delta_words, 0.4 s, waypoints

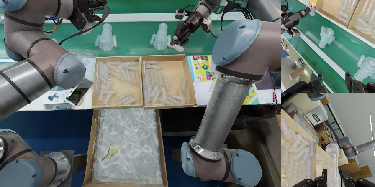R 174 557 466, -66 29 -70, -45 -89 6, 22. L -137 397 473, 40 68 62, -69 66 -28, 46. Camera 757, 2 94 35, 100 -2 0

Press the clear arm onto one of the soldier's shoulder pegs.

R right 0 tipaway 0 close 22 L right 205 down 77 near 18 tipnear 9 ccw 3 tipright 26 close 1
